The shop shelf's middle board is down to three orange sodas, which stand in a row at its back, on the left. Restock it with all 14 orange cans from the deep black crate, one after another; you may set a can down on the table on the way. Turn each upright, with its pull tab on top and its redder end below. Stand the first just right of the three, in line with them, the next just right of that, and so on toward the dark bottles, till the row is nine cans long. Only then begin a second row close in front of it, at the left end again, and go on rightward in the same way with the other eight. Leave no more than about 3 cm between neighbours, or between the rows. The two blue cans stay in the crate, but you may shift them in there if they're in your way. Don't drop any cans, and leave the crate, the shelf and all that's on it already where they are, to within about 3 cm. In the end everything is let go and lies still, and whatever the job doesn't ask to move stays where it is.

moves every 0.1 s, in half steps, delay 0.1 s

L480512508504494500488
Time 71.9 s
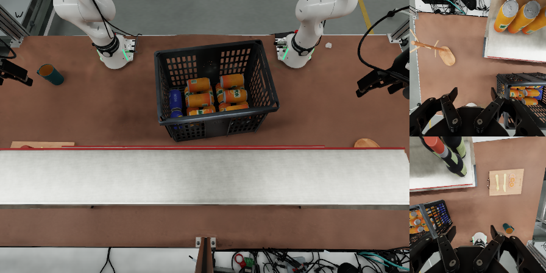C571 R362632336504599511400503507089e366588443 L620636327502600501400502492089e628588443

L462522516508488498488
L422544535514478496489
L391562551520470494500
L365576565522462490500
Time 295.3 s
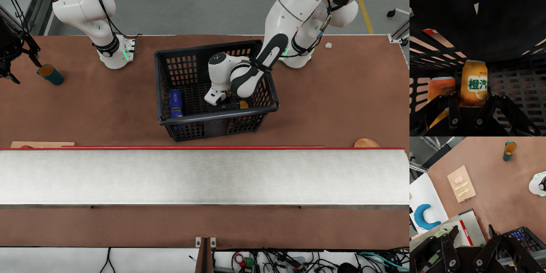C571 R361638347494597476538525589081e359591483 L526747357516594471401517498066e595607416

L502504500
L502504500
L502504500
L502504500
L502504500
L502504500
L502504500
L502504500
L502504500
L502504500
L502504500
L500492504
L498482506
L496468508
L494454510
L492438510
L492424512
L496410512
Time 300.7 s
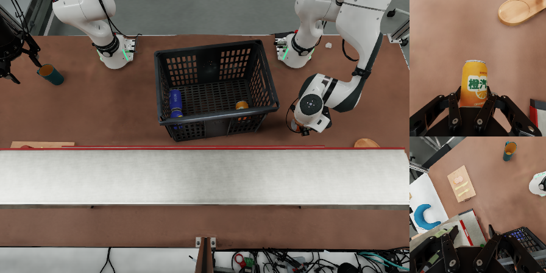C571 R361638347494597476538525589081e359591483 L617741346533593516511513401066e622597418

L506520506
L506508506
L506494504
L506484504
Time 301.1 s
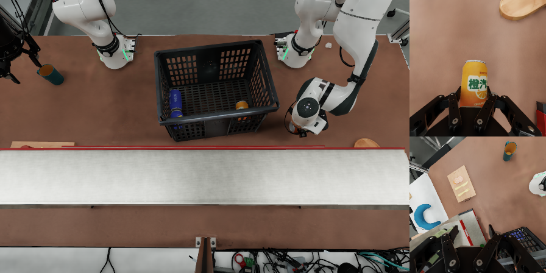C571 R361638347494597476538525589081e359591483 L617747346533593516511513402066e621599414

L506476502
L506476502
L506476502
L506476502
L504476504
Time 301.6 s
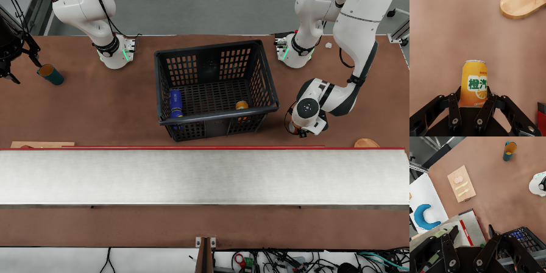C571 R361638347494597476538525589081e359591483 L617747346533593516511513402066e621599414

L502478506
L500486512
L500494514
L500500514
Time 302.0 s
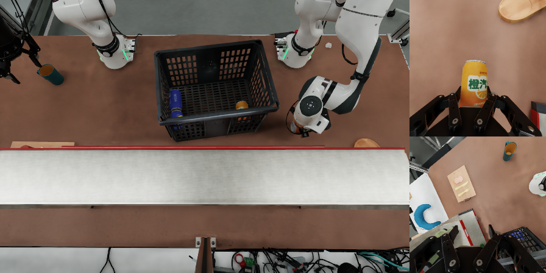C571 R361638347494597476538525589081e359591483 L617744345532594514512511401066e622598416

L500502508
hold
hold
L500502496
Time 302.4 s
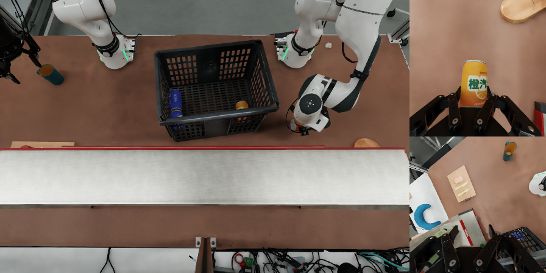C571 R361638347494597476538525589081e359591483 L617744347532594515511512401066e622597417

L500502496
L500502496
L500502496
L500502496
L500502496
L500502496
L498502496
L498518494502500492490
L498534494502502484490
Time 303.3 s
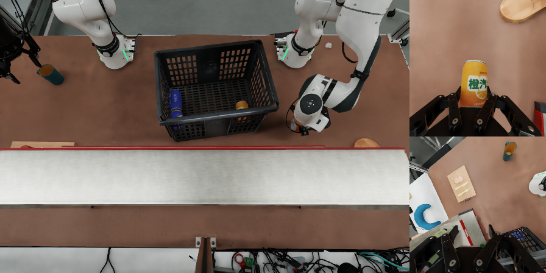C571 R361638347494597476538525589081e359591483 L618744347532593515510512401066e622597417

L496544496502500486490
L492550498502498488490
L490544498502496492490
L494534496500496494490
